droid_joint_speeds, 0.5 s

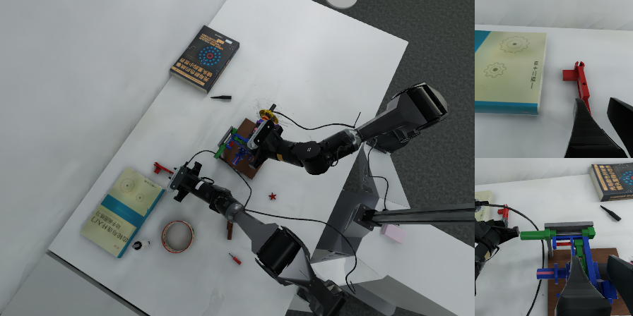R joints 54 113 -92 -54 54 87, 408 13 185, 76 -5 -64, -9 -100 -2, 33. L joints -12 132 -81 -31 -21 18, 591 205 45, 87 1 -49, 2 -100 2, 30. Camera 321 237 876, 13 -22 -97, -87 -49 0

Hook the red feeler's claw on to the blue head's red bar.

[0.00, 0.00, 0.00, 0.00, 0.00, 0.00, 0.65, 0.00, 0.04, -0.06, -0.01, 0.01, 0.02, 0.68]
